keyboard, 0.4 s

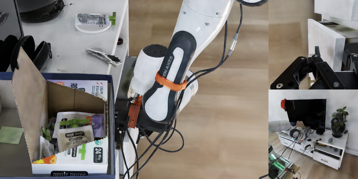R -12 988 993, -22 98 3, -97 -22 11, 42. Camera 747, 0 63 78, 100 0 0

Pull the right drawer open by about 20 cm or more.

> d48 f4 s6
